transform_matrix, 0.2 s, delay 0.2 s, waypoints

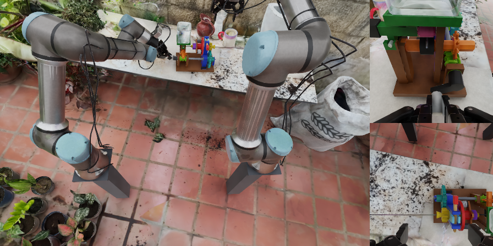R 593 -240 313, 0 3 -100, 2 100 3, 87. L 615 36 68, -2 -68 -73, -100 1 1, 17. Camera -341 3 944, 49 -4 -87, -4 -100 2
right matrix: -1.000 0.018 -0.005 0.593 0.018 0.999 0.033 -0.240 0.005 0.033 -0.999 0.313; gripper: 0.087
left matrix: -0.003 -1.000 -0.018 0.615 -0.732 0.014 -0.681 0.036 0.681 0.011 -0.732 0.068; gripper: 0.017

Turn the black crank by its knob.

right matrix: -1.000 0.018 -0.005 0.593 0.018 0.999 0.034 -0.241 0.005 0.034 -0.999 0.313; gripper: 0.088
left matrix: -0.011 -1.000 -0.021 0.615 -0.733 0.023 -0.680 0.035 0.680 0.008 -0.733 0.099; gripper: 0.000
